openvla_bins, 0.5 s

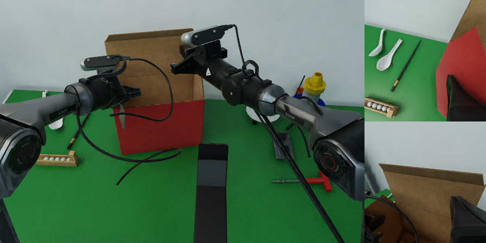R 7 -174 825, -50 -50 71, 86 -36 36, 0. L -181 -64 876, -14 -2 99, 98 -13 14, 3. Camera 752, 0 -71 -70

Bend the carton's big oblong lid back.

113 97 166 128 130 130 0 128 128 128 128 128 128 0
